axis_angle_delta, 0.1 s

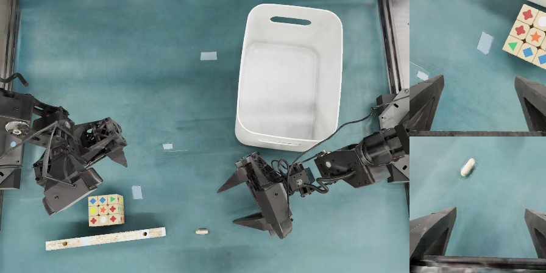R -135 -49 44, -30 82 -49, 88 43 19, 61. L -76 172 126, -28 -35 -90, -48 86 -18, 61. Camera -169 -9 810, 22 1 -97, -2 -100 -1

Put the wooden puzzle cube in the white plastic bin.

right position: 0.0 0.0 0.0
left position: -2.3 0.8 0.3; rotation: 0.40 0.08 -0.91 11.0
